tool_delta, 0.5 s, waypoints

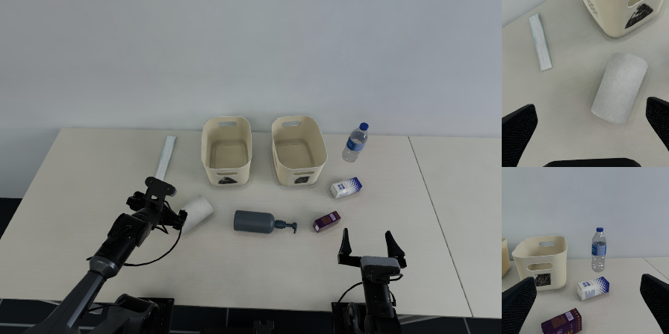R 307 727 264, 8 3 100, 100 -2 -8, 105. L -259 749 362, 3 79 61, 91 23 -33, 105. Camera 952, -1 83 56, 100 1 0

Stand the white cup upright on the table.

L520535585495439546500
